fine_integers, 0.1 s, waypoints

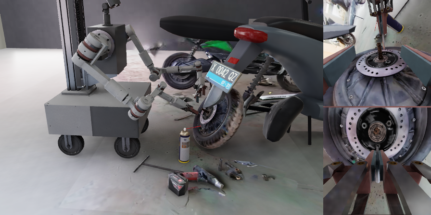R 562 43 260, 80 29 -52, 52 -76 39, 6. L 595 162 320, 2 -90 -43, -47 37 -80, 78. Camera 514 -1775 953, -9 93 -34, 99 10 0
56210,4262,25996,24650,10635,15039,562,59514,16206,32020,6136,-23964,15226,7756

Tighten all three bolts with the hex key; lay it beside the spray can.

51571,-591,28650,24696,12703,15878,0,58378,18689,33956,6217,-23874,15186,7820
